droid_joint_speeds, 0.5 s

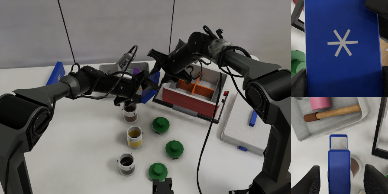R joints 21 110 -83 29 45 28, 412 -76 171, 25 48 -84, -35 -76 -54, 41. L joints -28 110 -68 -74 37 19, 350 -33 166, 17 -78 -60, 5 -60 80, 66. Camera -211 34 919, 58 -6 -81, -10 -99 0

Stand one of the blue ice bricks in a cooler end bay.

[0.00, 0.02, -0.03, -0.01, 0.03, 0.03, 1.00, 0.00, 0.00, 0.01, -0.01, -0.01, 0.01, 0.74]
